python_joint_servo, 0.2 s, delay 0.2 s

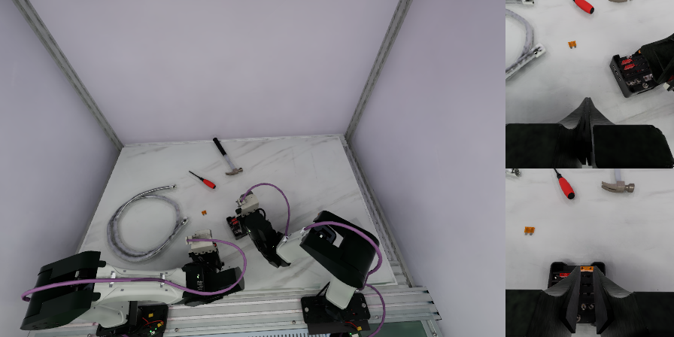R joints 50 99 29 52 24 8, 313 -29 71, 87 41 -28, 42 -91 -2, 18. L joints -81 89 41 -25 -72 -77, 193 74 93, 95 7 -29, 10 -99 7, 0. Camera -91 -61 842, 62 -2 -78, -5 -100 -1
right.servo_j([0.869, 1.733, 0.515, 0.911, 0.422, 0.146])
right.gripper.move(0.018)
left.servo_j([-1.410, 1.561, 0.715, -0.440, -1.264, -1.340])
left.gripper.move(0.000)

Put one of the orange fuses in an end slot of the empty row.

right.servo_j([0.863, 1.757, 0.518, 0.914, 0.417, 0.139])
right.gripper.move(0.000)
